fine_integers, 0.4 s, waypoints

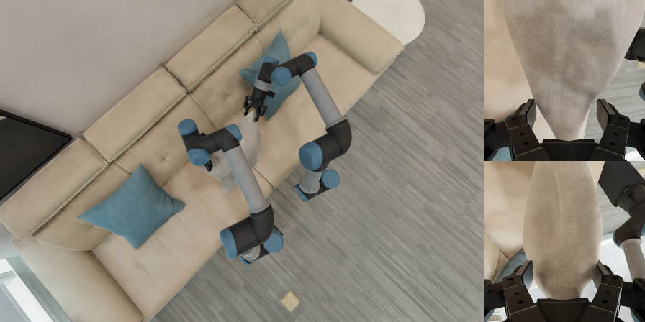R 568 -144 384, -28 75 -60, -94 -9 34, 61. L 552 216 392, -36 22 -91, -93 -8 35, 62. Camera 303 196 1428, 12 -12 -98, -71 -70 0
56849,-14372,38377,-17294,18592,11800,6110,55199,21584,39243,21456,-20694,-6387,6219

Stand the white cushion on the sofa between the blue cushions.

67804,-12858,36969,-16727,17806,9959,2399,68402,23131,38659,22202,-22413,-5189,2590
